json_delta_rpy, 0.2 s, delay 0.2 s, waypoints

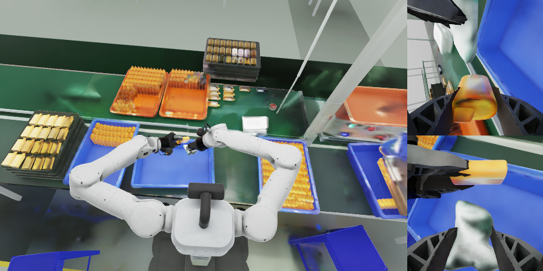R 427 95 199, 12 61 -78, 48 -73 -49, 41. L 483 146 190, 50 -70 -50, -29 41 -86, 40. Camera -189 10 1273, 55 1 -83, 5 -100 2

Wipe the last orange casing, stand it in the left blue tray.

{"right": {"position": {"x": 4.4, "y": 13.6, "z": -1.5}, "rotation": {"roll": 0.1, "pitch": 0.2, "yaw": -0.7}, "grip": 0.00}, "left": {"position": {"x": -0.6, "y": -1.9, "z": 0.3}, "rotation": {"roll": -0.3, "pitch": 0.0, "yaw": -0.1}, "grip": 0.00}}
